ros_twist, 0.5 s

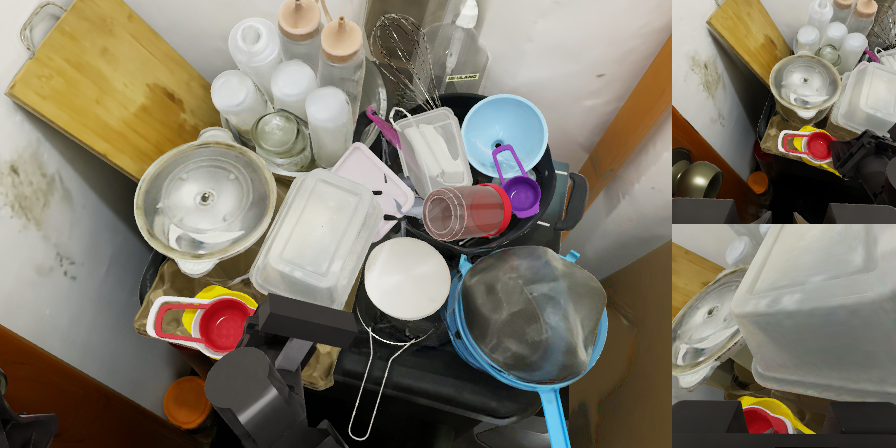R 295 157 124, 83 41 -39, 20 -85 -48, 15. L 116 231 329, 78 20 -60, 25 -97 0, 18. Camera 125 -6 729, 48 15 -86, 28 -96 -1

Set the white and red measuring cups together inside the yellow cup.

right_twist: {linear: {x: 0.000, y: 0.001, z: 0.001}, angular: {x: 0.01, y: 0.00, z: -0.01}}
right_gripper: {position: 0.028}
left_twist: {linear: {x: 0.000, y: 0.000, z: 0.000}, angular: {x: 0.00, y: 0.00, z: 0.00}}
left_gripper: {position: 0.018}
